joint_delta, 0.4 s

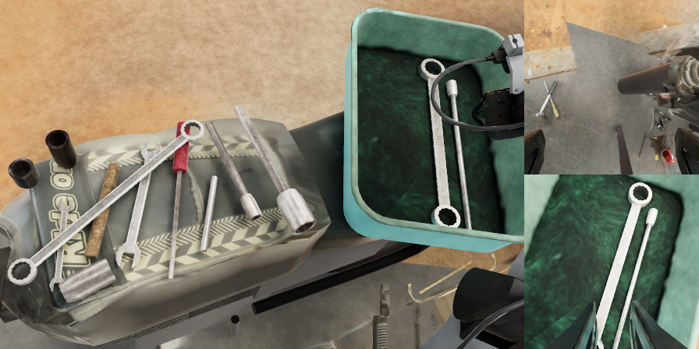R joints -37 109 133 -84 -15 -33, 365 -530 188, 55 -9 -83, -2 -100 9, 28. L joints 13 78 98 -83 5 12, 280 358 168, 46 1 -89, -1 -100 -1, 98. Camera 60 -7 752, 42 -24 -88, -26 -96 13

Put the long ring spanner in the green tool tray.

R566434445484477388501
